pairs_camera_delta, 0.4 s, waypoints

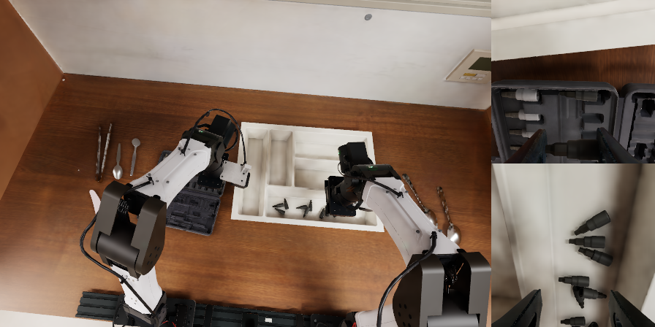R 239 110 800, -8 33 94, -6 94 -33, 46. L -84 46 834, 2 36 93, -19 92 -35, 33. Camera 845, 2 -43 -90

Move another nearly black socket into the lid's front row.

R: position x=+11 y=+8 z=+7 rotation rx=+0.4 ry=+3.1 rz=-2.3 grip=-1 | L: position x=-9 y=+7 z=+13 rotation rx=-1.9 ry=-0.8 rz=+1.3 grip=-6
